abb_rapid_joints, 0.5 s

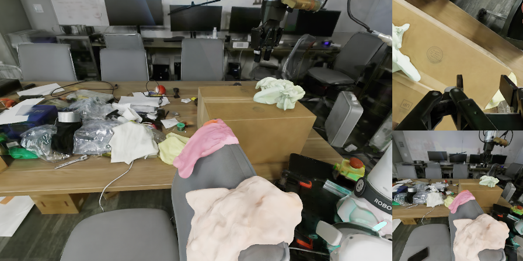R joints -11 -18 -14 -126 -3 107 2, 413 -199 495, -1 4 -100, 43 90 3, 50. Camera 303 507 665, 37 -73 -58, -88 -47 3
MoveAbsJ [-10.9,-18.1,-13.8,-125.5,-3.1,107.4,1.9], vmax, fine, tool0;
g_MoveTo 50.0;

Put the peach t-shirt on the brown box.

MoveAbsJ [-0.7,-28.8,-3.6,-136.4,-2.1,108.0,0.3], vmax, fine, tool0;
